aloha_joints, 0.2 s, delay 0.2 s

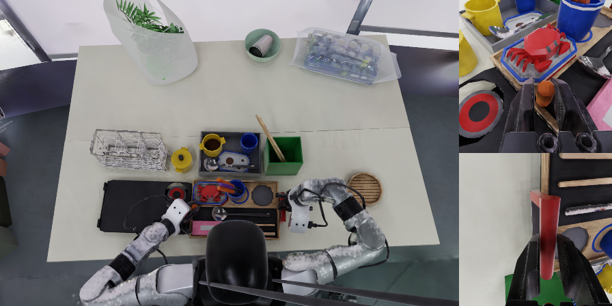R joints -50 -79 43 -10 -12 -58 62, 207 -149 76, 1 34 -94, 5 94 34, 15. L joints 16 76 -13 -38 -51 6 -6, 219 111 65, 61 -63 -48, -71 -70 1, 16. Camera -26 20 1103, 37 -1 -93, -3 -100 0
[0.284, 1.330, -0.225, -0.670, -0.889, 0.107, -0.106, 0.20, -0.877, -1.384, 0.745, -0.171, -0.217, -1.004, 1.080, 0.18]

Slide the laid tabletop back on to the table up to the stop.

[0.504, 1.407, -0.032, -0.624, -0.960, 0.013, -0.136, 0.13, -0.879, -1.377, 0.744, -0.172, -0.231, -0.998, 1.075, 0.00]
